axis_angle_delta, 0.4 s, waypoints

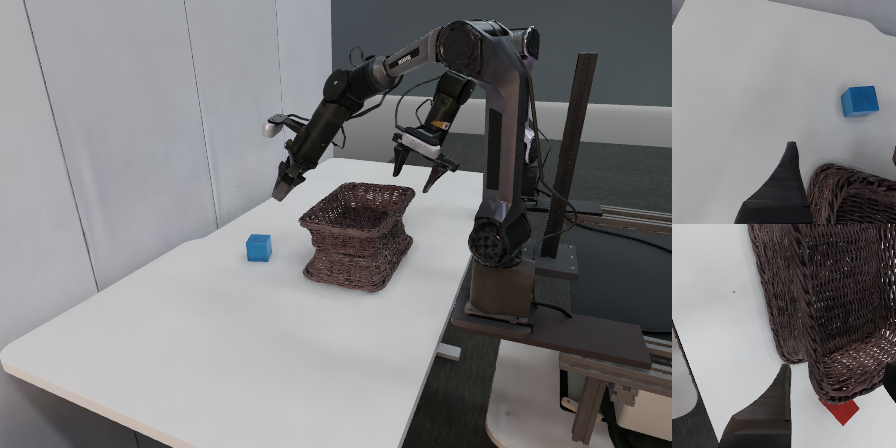R 216 -6 183, 34 10 -93, 93 -21 32, 75. L 419 238 218, 54 17 -83, 28 -96 -1, 75. Camera -13 976 505, 36 -84 -40, -92 -39 -1

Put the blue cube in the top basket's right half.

right position: 3.4 -11.9 0.0; rotation: 0.41 0.17 -0.89 26.6; gripper: 7.5
left position: 7.1 -7.4 -8.8; rotation: -0.18 0.96 0.19 6.6; gripper: 7.5
